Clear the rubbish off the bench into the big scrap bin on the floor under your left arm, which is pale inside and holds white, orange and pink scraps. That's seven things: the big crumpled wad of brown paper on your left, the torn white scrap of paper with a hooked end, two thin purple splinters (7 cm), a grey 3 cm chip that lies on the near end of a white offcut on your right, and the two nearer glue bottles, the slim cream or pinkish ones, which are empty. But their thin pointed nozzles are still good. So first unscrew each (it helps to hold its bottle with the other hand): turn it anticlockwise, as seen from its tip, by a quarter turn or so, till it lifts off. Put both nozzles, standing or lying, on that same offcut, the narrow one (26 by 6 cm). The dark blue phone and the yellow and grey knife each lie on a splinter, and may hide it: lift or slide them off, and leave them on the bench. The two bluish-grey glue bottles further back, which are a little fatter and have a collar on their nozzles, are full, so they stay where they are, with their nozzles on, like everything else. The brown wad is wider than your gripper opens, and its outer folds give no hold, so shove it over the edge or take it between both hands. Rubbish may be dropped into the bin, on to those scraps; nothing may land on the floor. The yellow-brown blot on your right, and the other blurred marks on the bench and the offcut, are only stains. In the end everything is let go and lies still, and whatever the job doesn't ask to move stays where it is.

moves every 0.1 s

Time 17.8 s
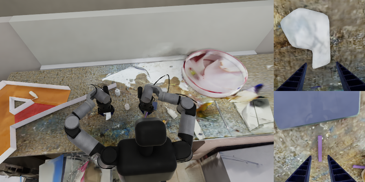C554 R516782390500600501594500466034e577713370 L437783390500600500599500515063e403706338

L500506499
L501506499
L500505499
L500505500
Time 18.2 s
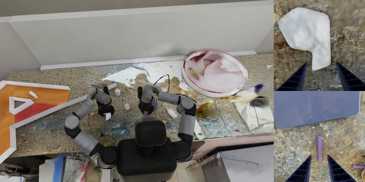C554 R516782390500600501594500466034e577713370 L437784390500600500599500515063e403706338

L500506500
L501506500
L501505499
L500504499
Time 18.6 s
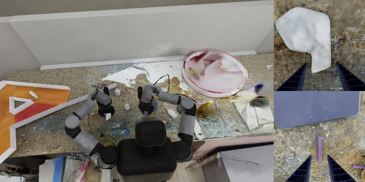C554 R516782390500600501594500466034e577713370 L437786390500600500599500515063e403707338

L500505499
L500505500
L500505500
L500505500
